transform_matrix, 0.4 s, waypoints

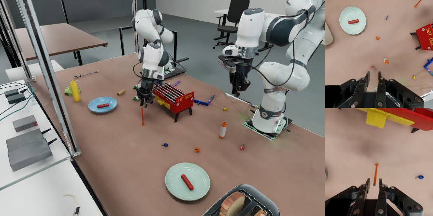R 556 27 145, 28 4 -96, -20 98 -2, 24. L 331 470 340, 0 0 -100, -41 -91 0, 21. Camera 1126 908 806, -53 -65 -55, -78 63 0
right matrix: -0.938 -0.205 0.281 0.556 -0.203 0.979 0.035 0.027 -0.282 -0.024 -0.959 0.145; gripper: 0.024
left matrix: 0.911 -0.412 0.002 0.331 -0.412 -0.911 0.003 0.470 0.000 -0.003 -1.000 0.340; gripper: 0.021

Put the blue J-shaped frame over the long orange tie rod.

right matrix: -0.942 -0.201 0.270 0.551 -0.198 0.980 0.037 0.024 -0.272 -0.019 -0.962 0.145
left matrix: 0.911 -0.412 0.001 0.331 -0.412 -0.911 0.003 0.470 0.000 -0.003 -1.000 0.340
